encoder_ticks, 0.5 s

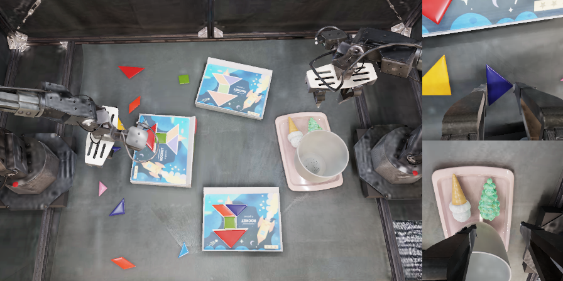R joints -34 -21 40 0 71 50, 127 -281 143, -2 -2 -100, 9 -100 2, 45. L joints 15 -11 58 1 44 24, 53 282 33, -1 3 -100, -98 18 2, 28. Camera -279 25 918, 37 -1 -93, -3 -100 0
1657,1810,2507,2052,2854,2615,45,2224,1924,2706,2060,2553,2317,28

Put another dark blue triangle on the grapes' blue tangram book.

1657,1810,2507,2052,2854,2615,45,2200,1902,2602,2066,2685,2535,17
